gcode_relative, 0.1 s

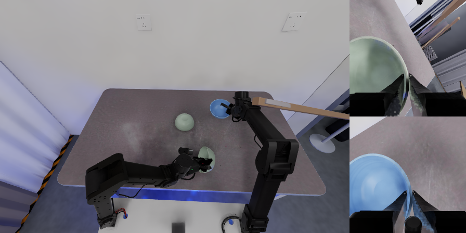R 540 -299 152, 64 -7 -77, -40 -88 -25, 7. L 239 -144 135, 46 -85 -26, -45 -48 76, 6. Camera -63 8 800, 65 3 -76, 5 -100 0

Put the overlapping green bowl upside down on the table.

T1 G91 G1 X0.0 Y0.0 Z0.0 A0.0 B0.0 C0.0 S0.0
T2 G91 G1 X0.3 Y2.7 Z1.4 A-4.2 B2.7 C3.2 S0.0
